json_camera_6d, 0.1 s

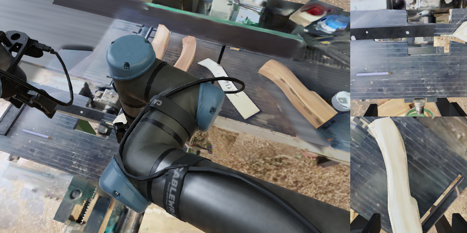R -69 54 651, 1 46 89, 94 -31 16, 88. L -345 -16 613, 0 46 89, 95 27 -14, 87. Camera 738, 0 -46 -89
{"right": {"position": [-0.069, 0.054, 0.651], "rotation": [-0.346, -0.831, 0.437, 0.938, -0.309, 0.155], "gripper": 0.088}, "left": {"position": [-0.345, -0.016, 0.613], "rotation": [0.306, -0.846, 0.437, 0.952, 0.272, -0.140], "gripper": 0.087}}

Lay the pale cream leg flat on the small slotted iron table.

{"right": {"position": [-0.062, 0.049, 0.647], "rotation": [-0.345, -0.831, 0.436, 0.938, -0.308, 0.156], "gripper": 0.088}, "left": {"position": [-0.345, -0.016, 0.613], "rotation": [0.306, -0.845, 0.438, 0.952, 0.272, -0.139], "gripper": 0.088}}
